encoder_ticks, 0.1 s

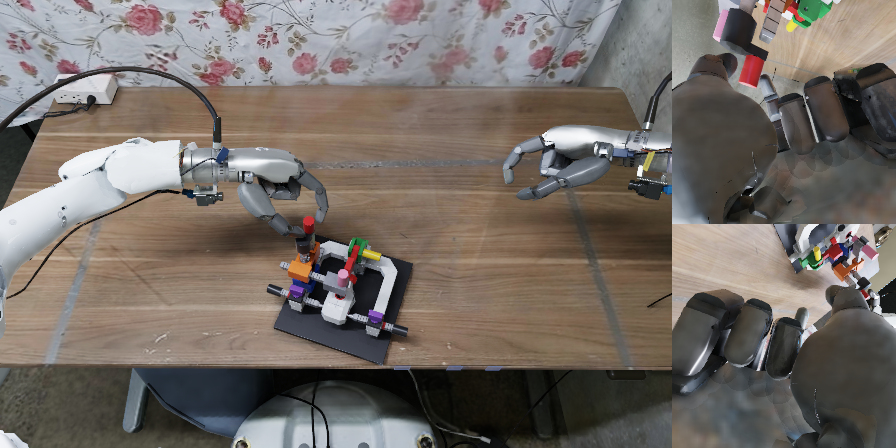R joints -42 -66 -8 -81 26 24 65, 493 -286 263, -31 66 -68, -95 -21 23, 26, tips -51 -136 238, -49 -170 238, -18 -133 140, 0 -134 138, 15 -145 126. L joints -7 48 86 -66 -20 -59 -26, 457 39 213, -49 -48 -73, 69 -72 1, 28, tips -62 145 219, -62 182 219, -27 150 121, -12 153 121, 8 162 108. Camera 32 1 866, 55 -1 -84, -1 -100 0
1575,1299,1952,1126,2349,2321,2784,26,-51,-136,238,-49,-170,238,-18,-133,140,0,-134,138,15,-145,126,1964,2595,3028,1291,1818,1376,1756,28,-62,145,219,-62,182,219,-27,150,121,-12,153,121,8,162,108

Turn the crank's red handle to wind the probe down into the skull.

1575,1299,1952,1126,2349,2321,2784,28,-51,-136,238,-49,-170,238,-18,-133,139,0,-134,138,15,-145,126,1964,2597,3026,1288,1816,1377,1754,31,-62,145,218,-62,181,219,-27,150,121,-12,153,121,8,162,108
